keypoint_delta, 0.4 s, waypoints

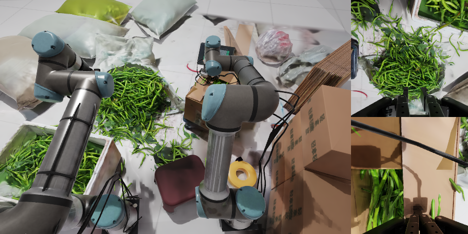R 203 876 871, 7 99 11, -86 0 52, 1. L -373 608 620, -2 89 45, -100 0 -5, 25. Camera 1228, 0 82 57, 100 0 0

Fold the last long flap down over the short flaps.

R502479499497499503504499499 L500500500504500500495500500
